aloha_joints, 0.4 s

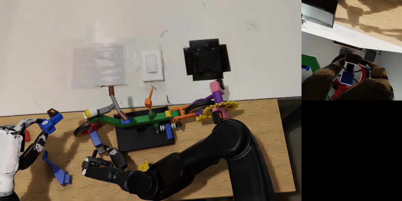R joints -82 -10 105 -12 -96 0 38, 398 125 87, 90 17 -40, -29 92 -26, 21, tips 15 89 169, 14 128 188, 6 91 124, -8 97 116, -31 110 118. L joints -13 36 7 -33 20 9 -7, 413 228 302, 60 -76 -24, 59 22 78, 21, tips -12 98 163, -12 144 169, -3 110 116, 11 112 111, 35 114 109. Camera 139 15 1118, 35 -4 -94, -12 -99 0
[-0.226, 0.635, 0.122, -0.570, 0.350, 0.155, -0.122, 0.22, -0.012, 0.098, 0.163, -0.012, 0.144, 0.169, -0.003, 0.110, 0.116, 0.011, 0.112, 0.111, 0.035, 0.114, 0.109, -1.438, -0.170, 1.831, -0.213, -1.676, 0.008, 0.655, 0.22, 0.015, 0.089, 0.169, 0.014, 0.128, 0.188, 0.006, 0.091, 0.124, -0.008, 0.097, 0.116, -0.031, 0.110, 0.118]

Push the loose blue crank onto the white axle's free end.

[-0.231, 0.640, 0.119, -0.534, 0.398, 0.102, -0.111, 0.00, -0.012, 0.098, 0.163, -0.012, 0.144, 0.169, -0.003, 0.110, 0.116, 0.011, 0.112, 0.111, 0.035, 0.114, 0.109, -1.444, -0.178, 1.842, -0.206, -1.709, 0.009, 0.589, 0.00, 0.015, 0.089, 0.169, 0.014, 0.128, 0.188, 0.006, 0.091, 0.124, -0.008, 0.097, 0.116, -0.031, 0.110, 0.118]
